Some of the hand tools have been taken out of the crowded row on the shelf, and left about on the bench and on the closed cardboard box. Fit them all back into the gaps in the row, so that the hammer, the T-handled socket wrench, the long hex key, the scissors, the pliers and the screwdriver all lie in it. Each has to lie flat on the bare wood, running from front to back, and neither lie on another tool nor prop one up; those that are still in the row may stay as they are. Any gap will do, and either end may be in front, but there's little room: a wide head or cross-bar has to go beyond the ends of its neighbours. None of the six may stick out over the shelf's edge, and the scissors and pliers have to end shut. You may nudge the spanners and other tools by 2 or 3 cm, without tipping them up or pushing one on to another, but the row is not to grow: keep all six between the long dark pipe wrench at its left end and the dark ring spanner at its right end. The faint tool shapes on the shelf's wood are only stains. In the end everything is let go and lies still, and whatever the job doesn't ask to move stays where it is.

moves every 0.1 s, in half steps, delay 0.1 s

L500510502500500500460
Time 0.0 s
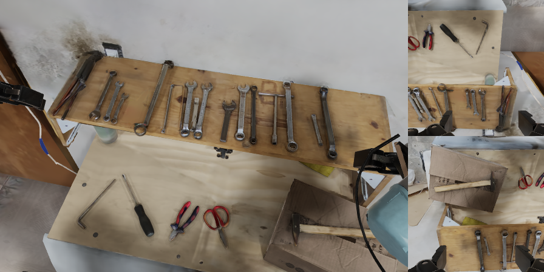C553 R584636333507589544402498520088 L407632369511588546402502519087

L500520502500500500460
L501550506498494498460
L499576510497490494490
L499616514491470487461
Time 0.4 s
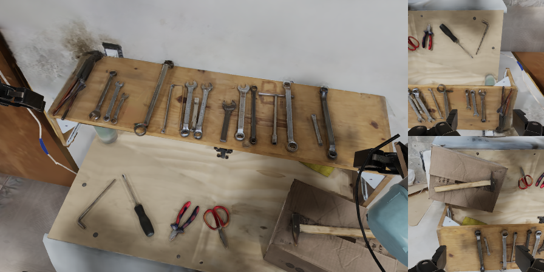C553 R584636333507589544402498520088 L407634370511588546402502519068

L500650518486452477476
L498670520477424468489
L498682520470402459490
L498682518465384455500
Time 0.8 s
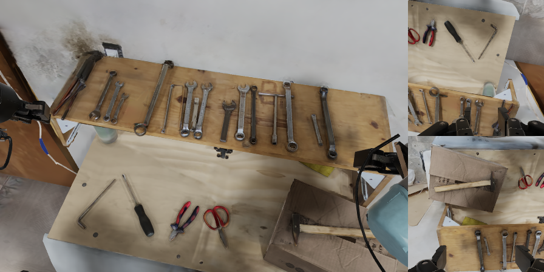C553 R584636333507589544402498520088 L407653372510590542401513495037

L498680516463372454500
L497676514463366456500
L497674514463362458500
L497674512466360461500
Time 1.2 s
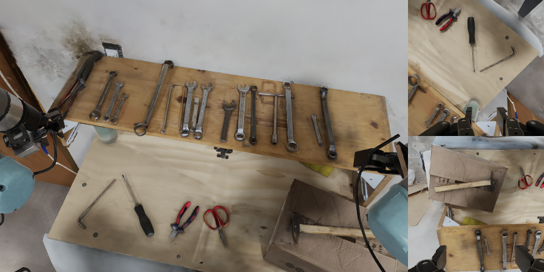C553 R584636333507589544402498520088 L407672374508594534418526449037

L497672512466358465500
L495672511467356469500
L495672511467356473500
L495672509467354477500
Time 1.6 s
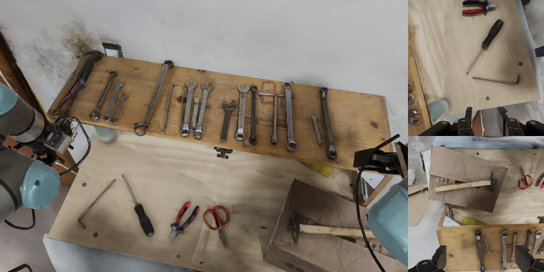C553 R584636333507589544402498520088 L407695376505597523472523407037

L495672509468354481500
L495674509470354485500
L495674507471354489500
L495686507473360493500
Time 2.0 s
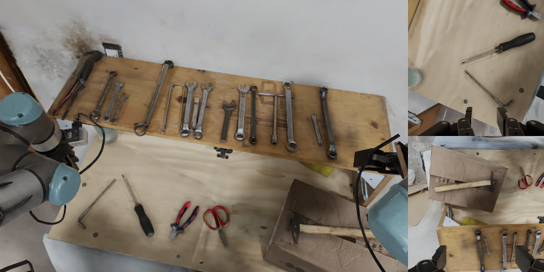C553 R584636333507589544402498520088 L406716378503599512533510406037

L495696507476366497500
L494694505480390498500
L494688505484414500500
L494664503490444501500
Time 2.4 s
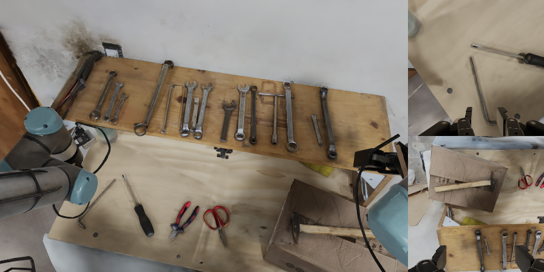C553 R584636333507589544402498520088 L406738379501600503576501435037

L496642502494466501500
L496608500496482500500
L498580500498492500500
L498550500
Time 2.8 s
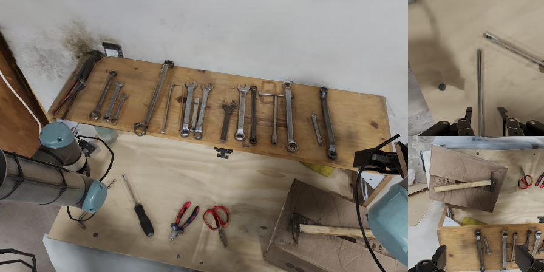C553 R584636333507589544402498520088 L405754380500600500584500446037

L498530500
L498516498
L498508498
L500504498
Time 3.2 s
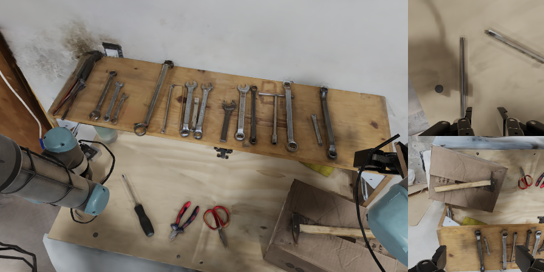C553 R584636333507589544402498520088 L405758380500600500584500446037

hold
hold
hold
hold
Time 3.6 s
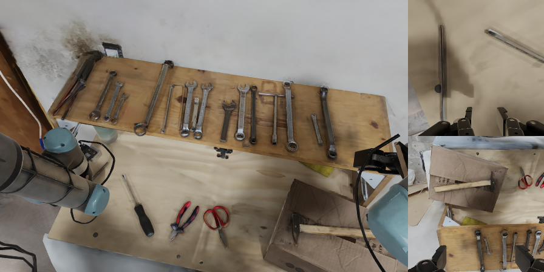C553 R584636333507589544402498520088 L405758379500600500584500446037

hold
L496502504
L493502507
L484504516
L475506527
L464510538
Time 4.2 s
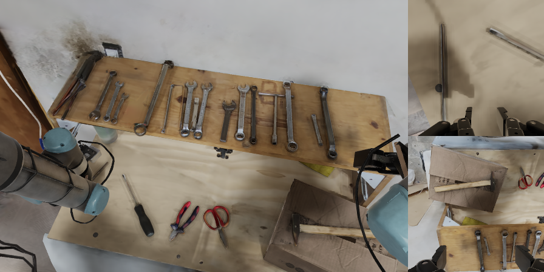C553 R584636333507589544402498520088 L404759380500600500584500446037

L452512545
L445514552
L441516554
L445520552
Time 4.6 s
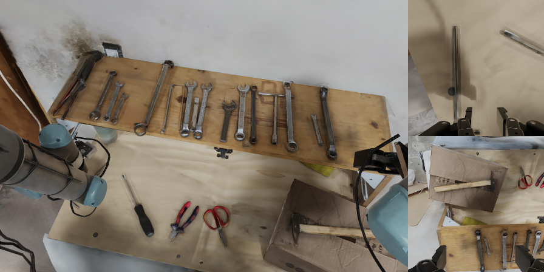C553 R584636333507589544402498520088 L398760386500600500584500446037

L449524550
L460534538
L471544529
L482548518
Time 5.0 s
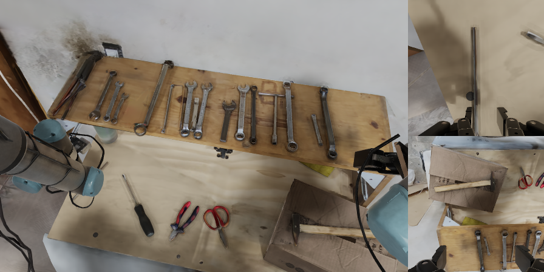C553 R584636333507589544402498520088 L393764391500600500584500446037

L489550511
L495542507
L498532504
L498520504
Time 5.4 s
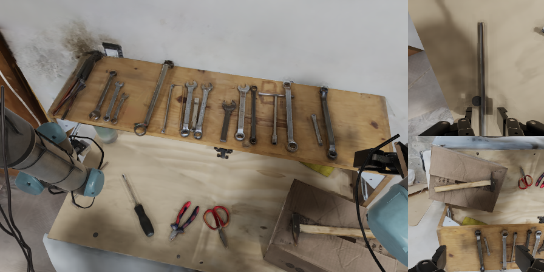C553 R584636333507589544402498520088 L391769392500600500584500446037

L500512504
L500506504500500500463
L500504504500500500463
L500502504500500500463
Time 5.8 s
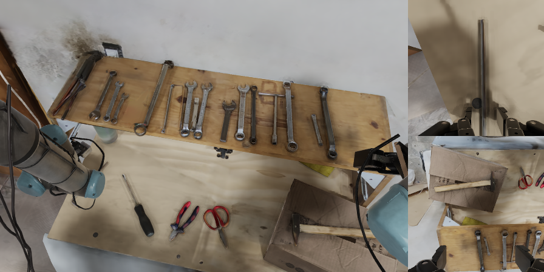C553 R584636333507589544402498520088 L391771392500600500584500446037

hold
L500500502500500500475
L500498502500500500489
L498498500500500500492
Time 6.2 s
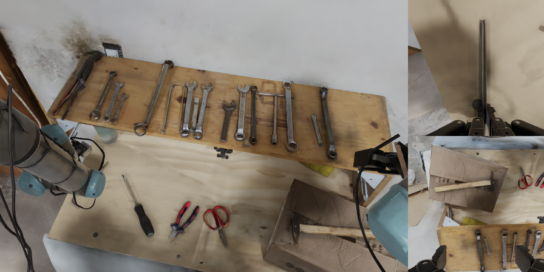C553 R584636333507589544402498520088 L392771392500600500584500446008

L498498500500500500492
L498500500500500500492
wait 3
L502488500
L502478500
L501458486
L501442470
L503424437
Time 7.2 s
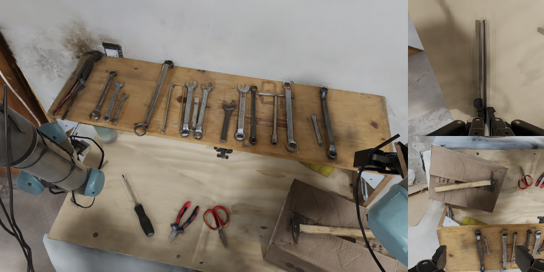C553 R584636333507589544402498520088 L391769392500600500584500446008

L507410411500504500492
L522380403500514500492
L536354406500524500492
L553330426500544500492
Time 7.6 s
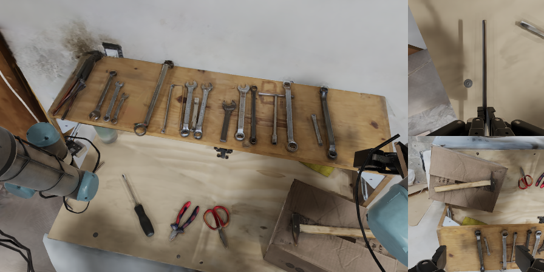C553 R584636333507589544402498520088 L393755382500600500583500444008

L564312443500560500492
L572302458500584500492
L577296468500602500492
L580292476500616500492
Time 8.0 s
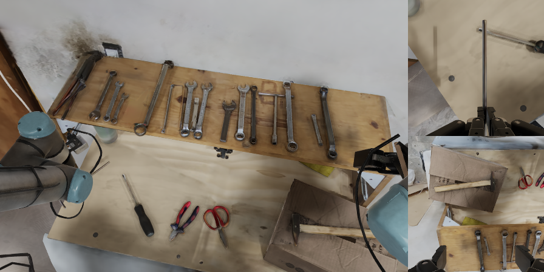C553 R584636333507589544402498520088 L399736376500600500568500427008

L582290479500626500492
L587294489500632500492
L594296498500636500492
L607310523500636500492
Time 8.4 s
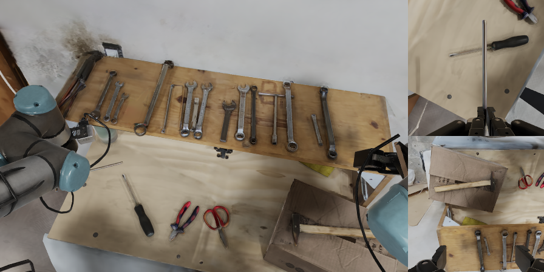C553 R584636333507589544402498520088 L409711374500600500524500403008

L619322544500638500492
L631352577500638500492
L642380604500638500492
L645422632500638500492
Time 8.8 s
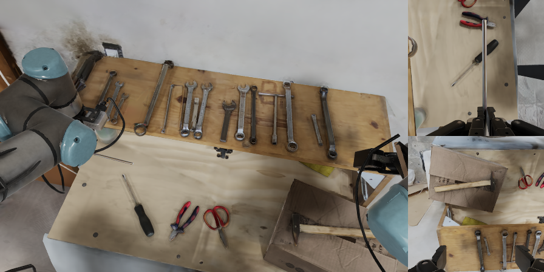C553 R584636333507589544402498520088 L423689379500600500467500406008

L646454650500638500492
L644484664500638500492
L643504670500638500492
L641516674500630500492
